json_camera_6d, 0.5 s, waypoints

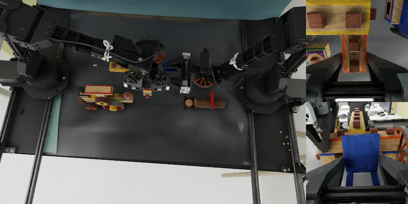R 47 -116 734, -100 -6 2, 7 -96 27, 50. L -20 -53 714, -1 22 98, 100 7 -1, 31. Camera 811, 1 -27 -96
{"right": {"position": [0.047, -0.116, 0.734], "rotation": [-0.002, -0.271, -0.963, 0.066, -0.960, 0.270], "gripper": 0.050}, "left": {"position": [-0.020, -0.053, 0.714], "rotation": [0.071, -0.973, 0.220, 0.997, 0.072, -0.006], "gripper": 0.031}}

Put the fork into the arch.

{"right": {"position": [0.045, -0.114, 0.731], "rotation": [0.002, -0.275, -0.962, 0.060, -0.960, 0.274], "gripper": 0.006}, "left": {"position": [-0.020, -0.053, 0.714], "rotation": [0.073, -0.971, 0.226, 0.997, 0.072, -0.009], "gripper": 0.000}}
